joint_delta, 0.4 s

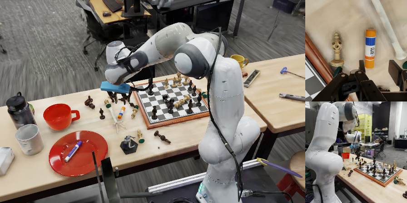R joints 18 18 12 -113 -6 131 61, 537 293 80, 0 0 -100, 48 88 0, 43. Camera -514 458 965, 73 -24 -64, -31 -95 0

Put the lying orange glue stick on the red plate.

R506528495482489545512499
